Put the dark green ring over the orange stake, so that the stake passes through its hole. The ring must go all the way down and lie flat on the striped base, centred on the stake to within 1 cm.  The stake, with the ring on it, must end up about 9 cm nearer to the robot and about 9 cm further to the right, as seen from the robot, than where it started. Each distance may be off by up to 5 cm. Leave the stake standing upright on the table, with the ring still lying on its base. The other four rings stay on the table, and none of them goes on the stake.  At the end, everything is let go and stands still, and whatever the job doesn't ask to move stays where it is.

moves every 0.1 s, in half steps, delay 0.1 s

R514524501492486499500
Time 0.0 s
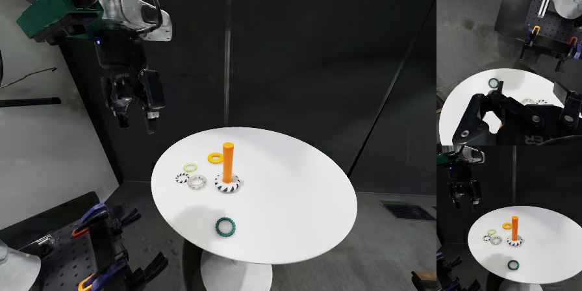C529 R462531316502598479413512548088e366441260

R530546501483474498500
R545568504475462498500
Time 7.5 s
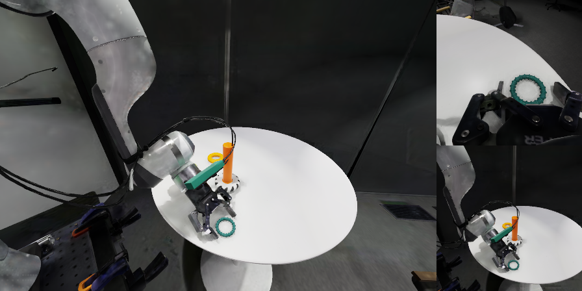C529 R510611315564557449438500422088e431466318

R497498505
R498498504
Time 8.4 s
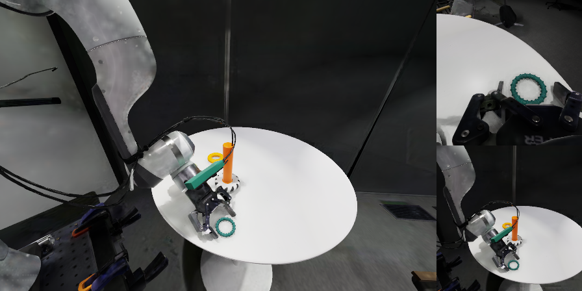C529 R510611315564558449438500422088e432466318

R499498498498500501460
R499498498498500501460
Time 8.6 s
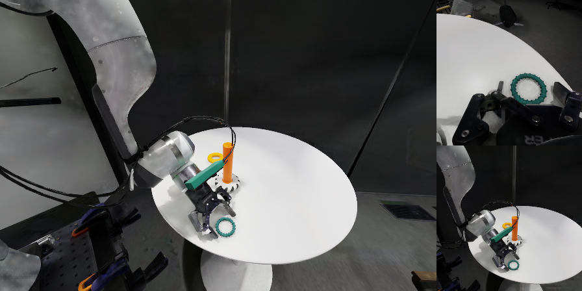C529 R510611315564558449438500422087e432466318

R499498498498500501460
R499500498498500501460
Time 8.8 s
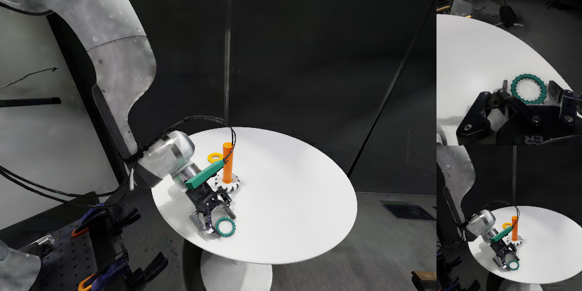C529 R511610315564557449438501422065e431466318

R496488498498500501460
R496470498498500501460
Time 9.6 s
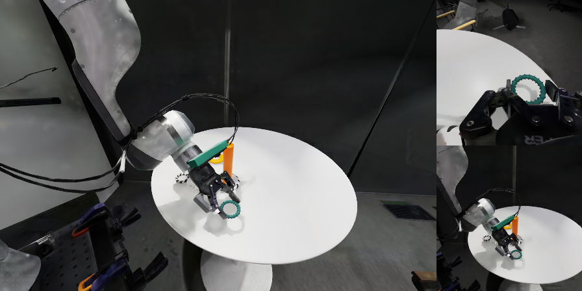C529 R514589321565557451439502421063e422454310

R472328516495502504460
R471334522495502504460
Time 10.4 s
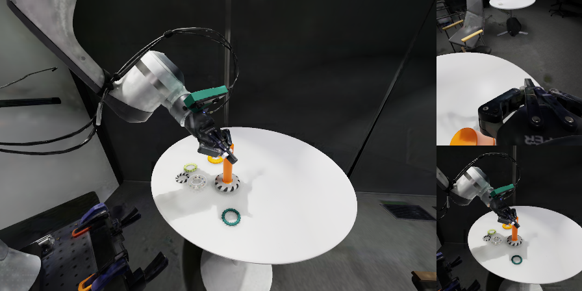C529 R514559329566557451439503421000e407443299

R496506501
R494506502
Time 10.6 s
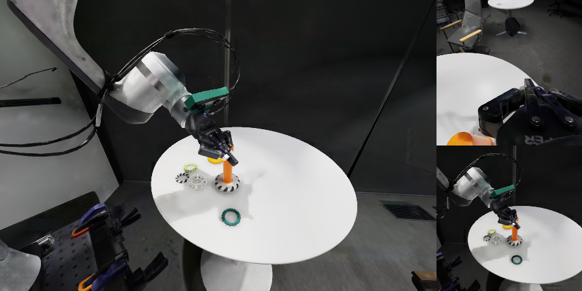C529 R515559329566557451439503421000e407443299

R494506502
R490536501501488502540
R483566498500478503540
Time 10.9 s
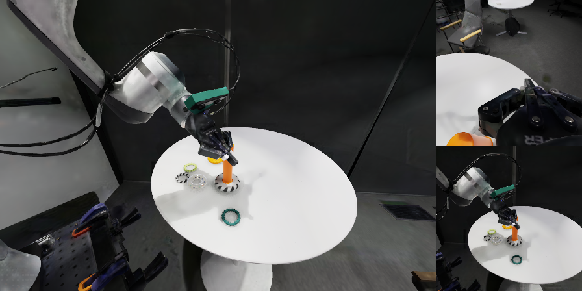C529 R515559329567557451439503421001e407443299

R481568493500480503540
R476586486500476503540
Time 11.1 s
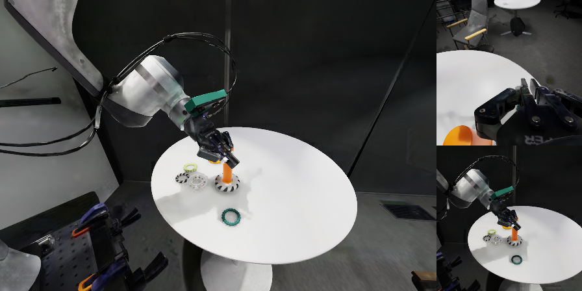C529 R514562330570556455445503417018e408444299

R477592488500472503540
R475596489501470504540
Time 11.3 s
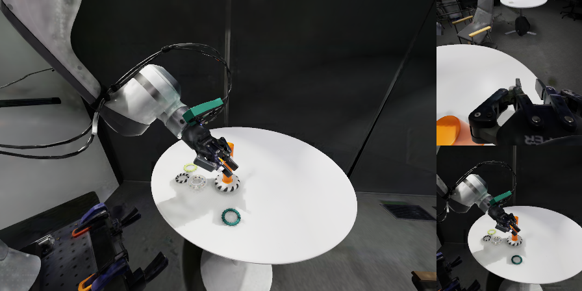C529 R513569329573556461452502412042e410444300

R473604486501470504540
R475598489501472504536
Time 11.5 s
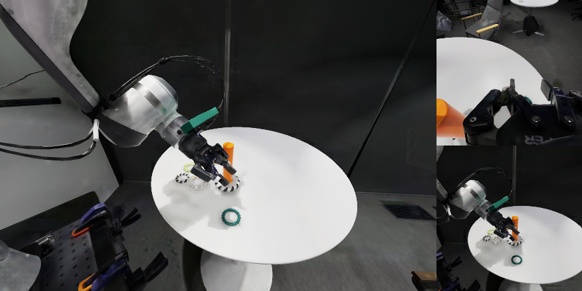C529 R511576329576556468460501408062e412445301

R477590491501474504526
R481576493501478504517
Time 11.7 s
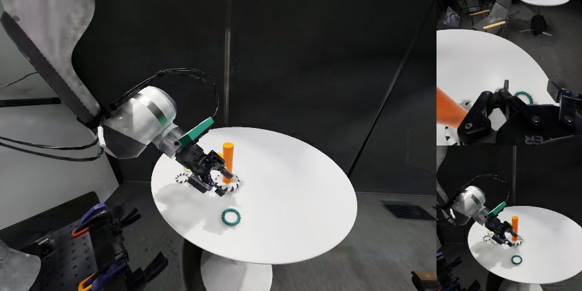C529 R510582328578557474468500405081e414447302

R485564494501482502507
R488552495501486502500
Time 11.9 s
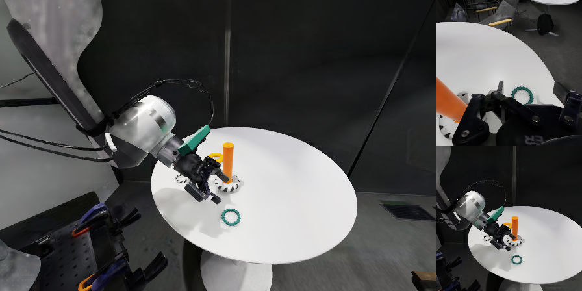C529 R509587328579557478473500404088e416448304

R488544495501490502500
R491536495501492502500
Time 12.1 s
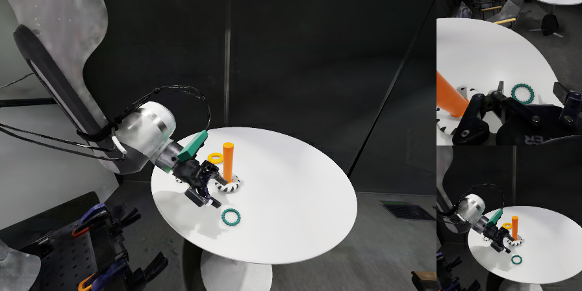C529 R509589328580557480476500403088e417449305

R492532494501494502500
R492530494501494502500
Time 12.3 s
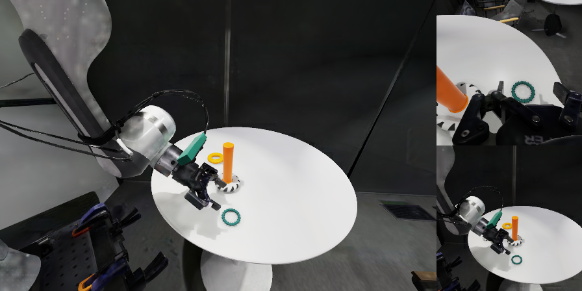C529 R508591328580557482479500402088e418450306

R492528491
R492528491501496502500
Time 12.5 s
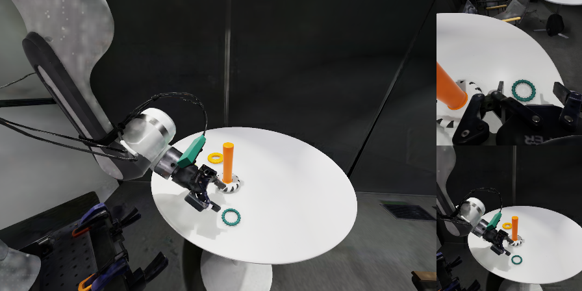C529 R508593328580557484481499402088e419451306

R492524491
R494518492
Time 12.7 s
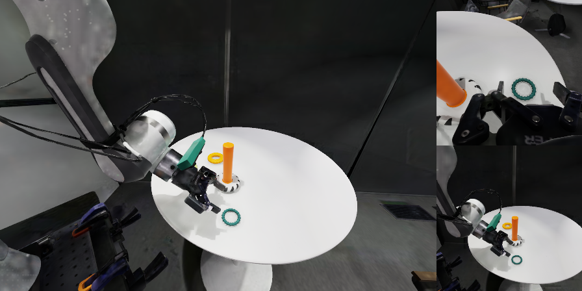C529 R507594328581557485482499402088e420451307

R496512493
R496508493
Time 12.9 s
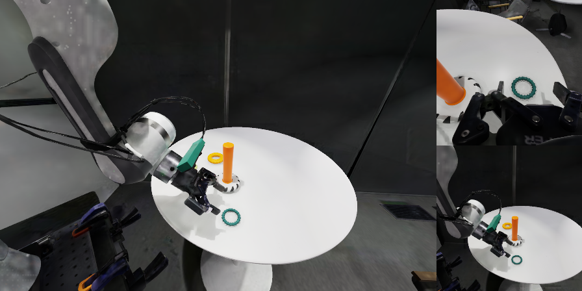C529 R507595328580558486483499401088e420452307

R498506494
R498506494
R498506494
R498506494
R498506494
R498506494
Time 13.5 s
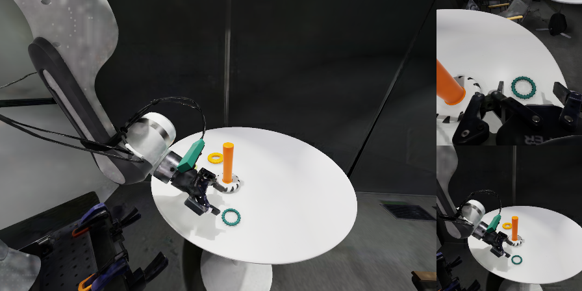C529 R507595327580558486483500402088e421452307

R496506495
R496504498
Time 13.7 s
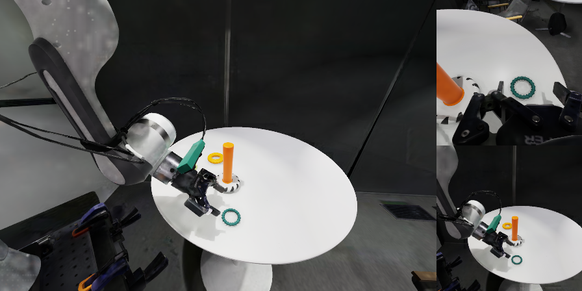C529 R507596327580558485482500402088e421452307

R497502503
R498500504
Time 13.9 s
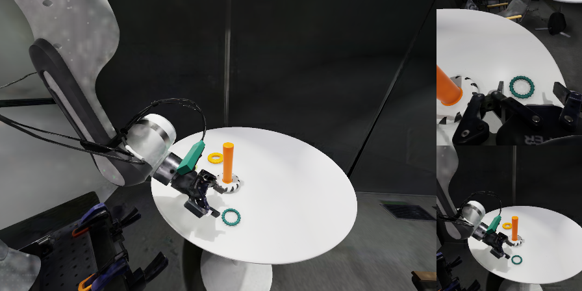C529 R507596326580558485482500402088e421452307

R498498504
R498498504
R498498504
R498498504
R497498505
R498498504
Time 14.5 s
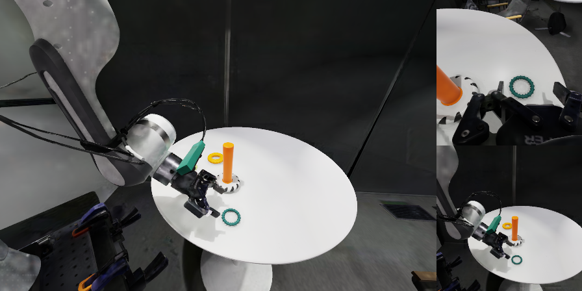C529 R507596326580558485482500402088e421452307

R498498504
hold
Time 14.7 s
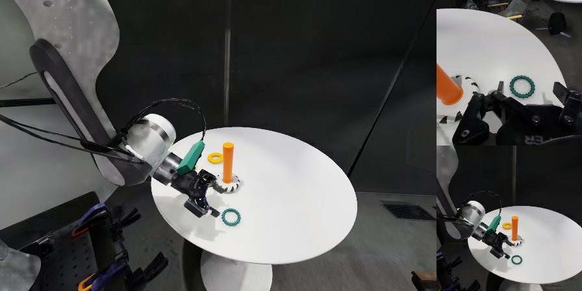C529 R507596327580558485482500402088e421452307

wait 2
R516520500
R529538497
R533544496
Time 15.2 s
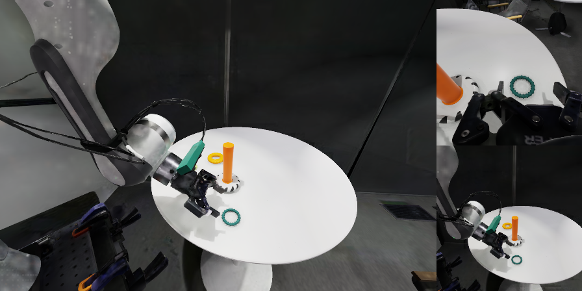C529 R507597326580558486482500402088e422453308

R537552498
R537554500
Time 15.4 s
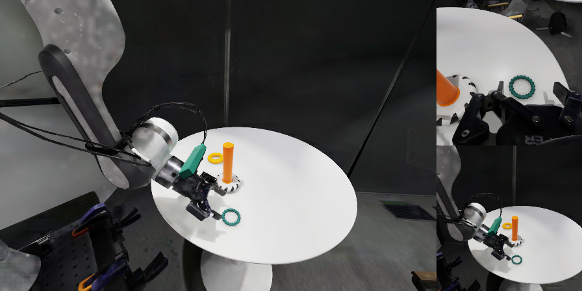C529 R509600326580558486482500402088e424455309

R535550502
R533544501
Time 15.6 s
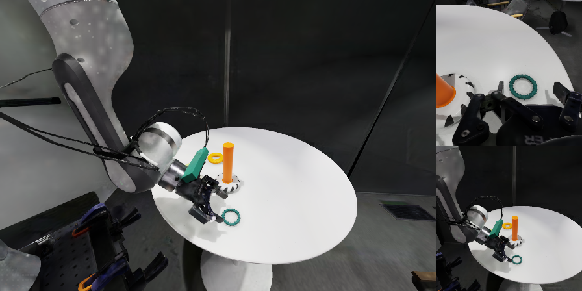C529 R510603326580558486483500402088e426457311

R530536501
R526530499
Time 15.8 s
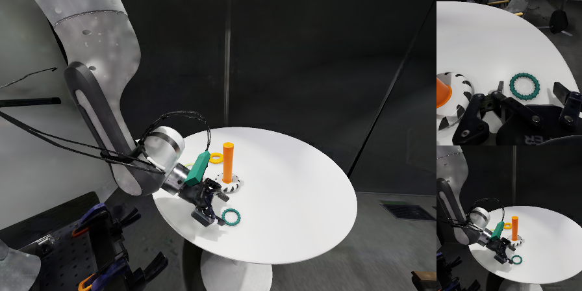C529 R512606326580558486483500402088e428459312

R524526501
R521524500
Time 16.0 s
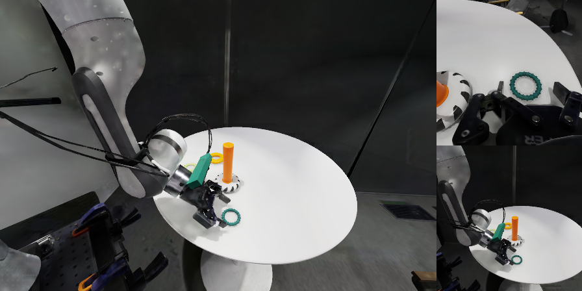C529 R512608326580559486483500402088e429461313

R520524502
R518522500
